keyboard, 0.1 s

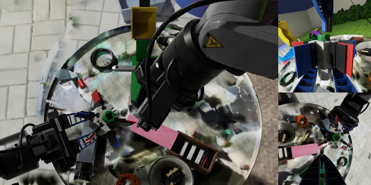R 11 595 235, -41 91 -9, -80 -31 51, 8. L -92 681 225, 91 9 41, 37 26 -89, 30. Camera 797, 0 91 41, 100 0 0

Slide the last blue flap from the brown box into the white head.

R> a8 r6 w3 k2 j3 x8 L> x30
